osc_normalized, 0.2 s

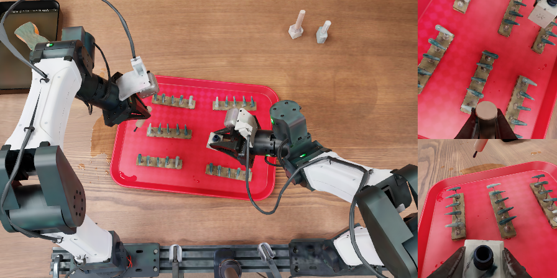R 257 8 100, 23 89 -40, 94 -31 -15, 27. L 313 172 142, -6 -58 -81, -93 -26 25, 13. Camera 20 34 891, 29 -1 -96, -3 -100 0

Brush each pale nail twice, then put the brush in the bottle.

[-0.081, 0.007, -0.034, 0.003, 0.018, 0.047, 1.00, -0.102, -0.132, 0.081, -0.198, -0.113, -0.038, 1.00]
